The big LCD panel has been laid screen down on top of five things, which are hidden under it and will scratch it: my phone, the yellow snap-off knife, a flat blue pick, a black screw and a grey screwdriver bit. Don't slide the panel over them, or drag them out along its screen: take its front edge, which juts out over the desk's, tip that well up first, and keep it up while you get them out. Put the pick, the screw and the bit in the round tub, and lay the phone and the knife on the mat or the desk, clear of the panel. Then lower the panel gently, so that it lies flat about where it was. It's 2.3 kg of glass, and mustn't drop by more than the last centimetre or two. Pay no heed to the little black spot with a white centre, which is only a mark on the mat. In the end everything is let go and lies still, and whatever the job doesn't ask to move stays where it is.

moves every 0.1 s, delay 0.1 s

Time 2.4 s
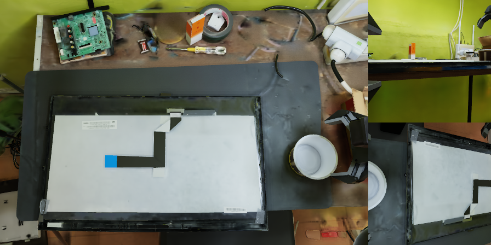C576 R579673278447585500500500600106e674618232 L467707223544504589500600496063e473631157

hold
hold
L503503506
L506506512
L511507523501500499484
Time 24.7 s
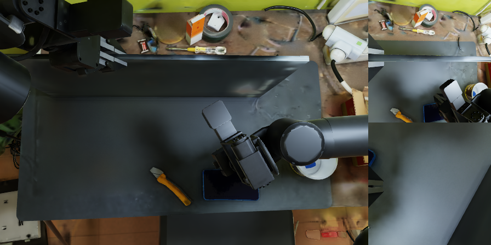C576 R534699280489597519585499553003e623630274 L475632311544589512500514401010e420588225

R565485499495491496498e554467502
R565485499495491496498e552464499
R567485500496491496498
R566486499496491496498
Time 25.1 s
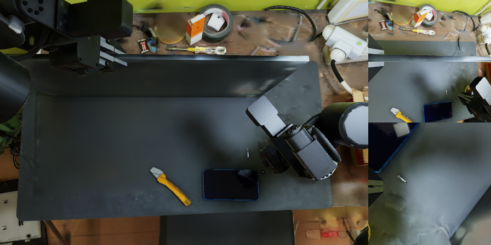C576 R561694279492599510577499564003e643618273 L475632311544589512500514401010e420588225

R561490499496492496498
R557493499495492496498
R541512500496492497498
R525531502498493497498
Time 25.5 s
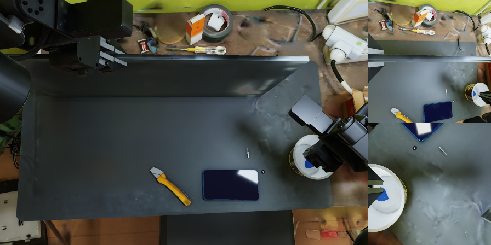C576 R583693279496600504568500574003e655611268 L475632311544589512500514401010e420588225

R511540497497494497498
R503541496497495498498
R500531497498497498498e489520499
R501522497498498498498e492516498
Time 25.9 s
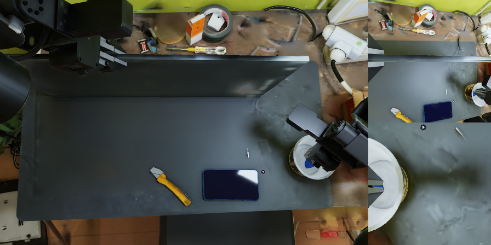C576 R586708278500600501562499578003e654615267 L475632311544589512500514401010e420588225

R498511499
R498503499
hold
hold
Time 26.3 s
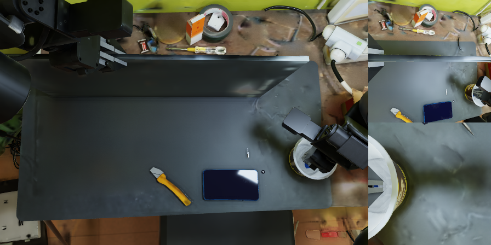C576 R586710278500600500562500579003e652618267 L475632311544589512500514401010e420588225

hold
R499500500500500501514
R500500500500500500513
R501500500500500500510
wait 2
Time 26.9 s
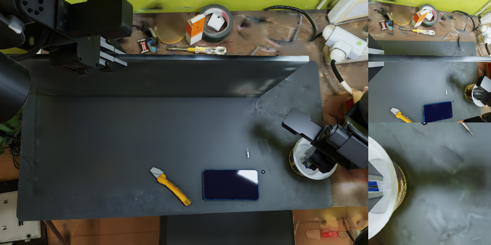C576 R586710278500600500562500579015e653618267 L475632311544589512500514401010e420588225

hold
hold
R500490500500502501500
R499480500501503501500
R499465503503505502500
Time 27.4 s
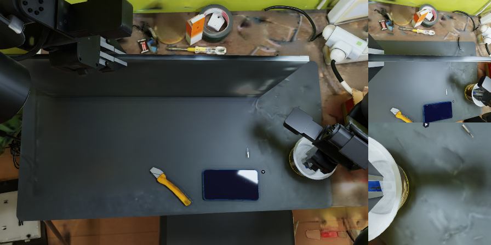C576 R586707278500600500563500577015e655616266 L475632311544589512500514401010e420588225

R498455503503507503500
R489459506505508504500
R480467507506509504500
R464482506506510505513
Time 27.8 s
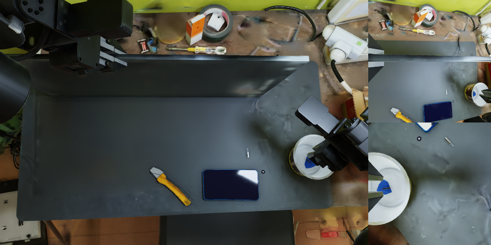C576 R582691279495600506572499569015e657613266 L475632311544589512500514401010e420588225

R450494508508510506513
R441503505507510507509
R440506505507511507500
R448514504505512504500
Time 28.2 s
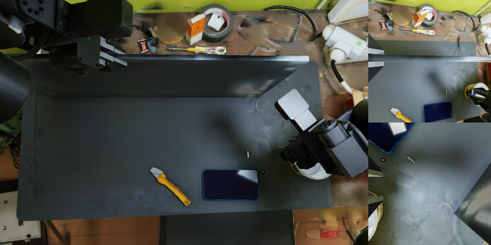C576 R560690283488597520583499556027e648620269 L475632311544589512500514401010e420588225

R456521502502511503500
R472527500499508501500
R486529499497506499500
R495525499497505499500
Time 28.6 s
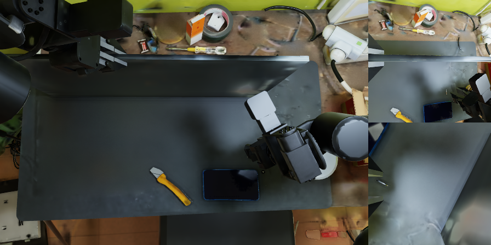C576 R548698284488597522589500546028e637628270 L475632311544589512500514401010e420588225

R498520498497504499500
R500511498e496499503
R500504499e498496504
hold
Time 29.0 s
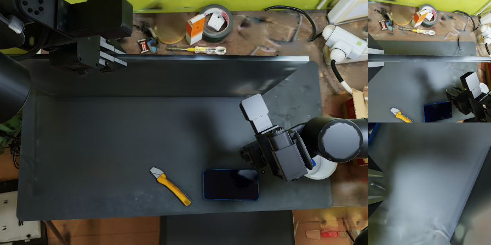C576 R547705284490598520591500542028e634631270 L475632311544589512500514401010e420588225

hold
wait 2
R500503499500506500500
R500505498500513500500
R499512496500514500500
